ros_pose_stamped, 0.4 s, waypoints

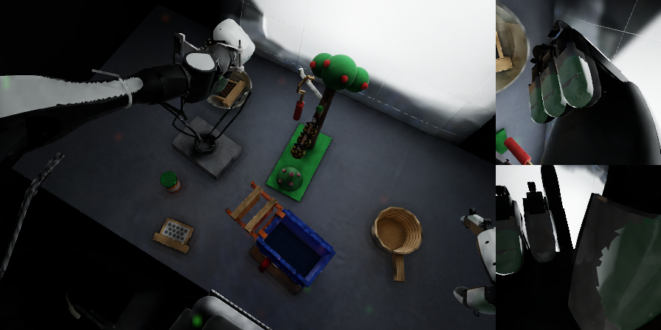R 421 -273 185, 10 39 -91, -92 -33 -24, 95, tips 29 132 73, 30 10 82, 22 75 8, 38 73 -4, 53 71 -16. L 582 324 93, 0 2 -100, 100 1 0, 89, tips 21 -130 81, 22 -16 85, 19 -74 16, 36 -73 4, 52 -73 -8. Camera 186 16 740, 32 19 -93, 51 -86 0
right_pose: {position: {x: 0.4213, y: -0.2735, z: 0.1851}, orientation: {x: -0.811, y: 0.547, z: 0.072, w: 0.194}}
right_gripper: {position: 0.0950}
right_thumb: {thumb_x: 0.0292, thumb_y: 0.1319, thumb_z: 0.0734}
right_index: {index_x: 0.0300, index_y: 0.0104, index_z: 0.0823}
right_middle: {middle_x: 0.0218, middle_y: 0.0750, middle_z: 0.0083}
right_ring: {ring_x: 0.0381, ring_y: 0.0727, ring_z: -0.0044}
right_little: {little_x: 0.0533, little_y: 0.0707, little_z: -0.0162}
left_pose: {position: {x: 0.5823, y: 0.3238, z: 0.0928}, orientation: {x: -0.704, y: -0.710, z: -0.004, w: 0.007}}
left_gripper: {position: 0.0888}
left_thumb: {thumb_x: 0.0211, thumb_y: -0.1297, thumb_z: 0.0805}
left_index: {index_x: 0.0220, index_y: -0.0160, index_z: 0.0848}
left_middle: {middle_x: 0.0190, middle_y: -0.0737, middle_z: 0.0160}
left_ring: {ring_x: 0.0355, ring_y: -0.0734, ring_z: 0.0043}
left_little: {little_x: 0.0516, little_y: -0.0732, little_z: -0.0075}

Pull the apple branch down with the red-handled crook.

right_pose: {position: {x: 0.4229, y: -0.2747, z: 0.1863}, orientation: {x: -0.811, y: 0.547, z: 0.071, w: 0.195}}
left_pose: {position: {x: 0.5762, y: 0.2863, z: 0.1104}, orientation: {x: -0.627, y: -0.763, z: 0.050, w: -0.153}}
left_gripper: {position: 0.0812}
left_thumb: {thumb_x: 0.0216, thumb_y: -0.1278, thumb_z: 0.0807}
left_index: {index_x: 0.0221, index_y: -0.0164, index_z: 0.0849}
